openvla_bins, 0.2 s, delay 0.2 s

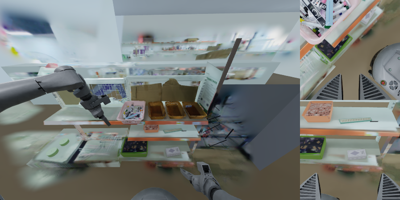R 275 471 584, 0 32 95, 100 -3 1, 119. L -308 167 632, 17 76 63, 67 38 -63, 33. Base. Camera 676, -1 -85 -52

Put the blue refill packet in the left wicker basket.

128 128 128 128 128 128 252 128 128 128 128 128 128 72 135 124 129
